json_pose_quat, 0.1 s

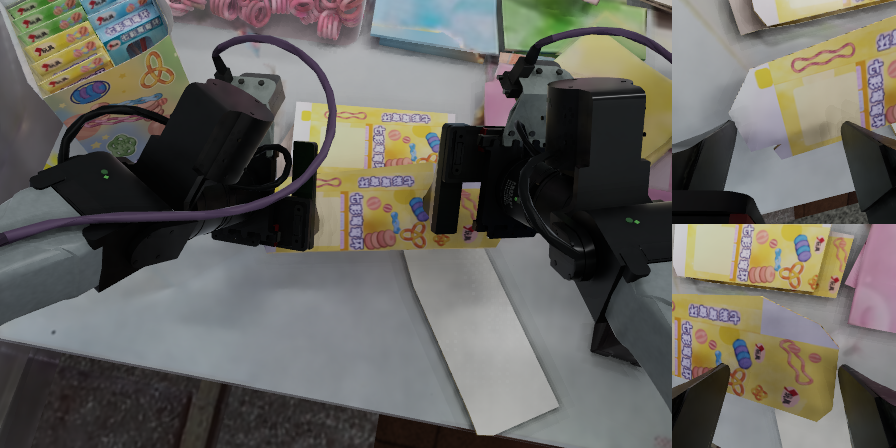R 454 -74 127, 53 44 -72, 40 -88 -24, 87. L 387 122 104, 59 -18 -79, 2 -97 24, 87. Camera 157 -16 697, 37 11 -92, 28 -96 0
{"right": {"position": [0.454, -0.074, 0.127], "rotation": [0.188, -0.915, -0.154, -0.322], "gripper": 0.087}, "left": {"position": [0.387, 0.122, 0.104], "rotation": [0.112, 0.944, 0.047, 0.307], "gripper": 0.087}}

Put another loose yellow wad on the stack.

{"right": {"position": [0.454, -0.061, 0.116], "rotation": [0.213, -0.918, -0.160, -0.293]}, "left": {"position": [0.415, 0.113, 0.112], "rotation": [0.128, 0.933, 0.039, 0.333]}}
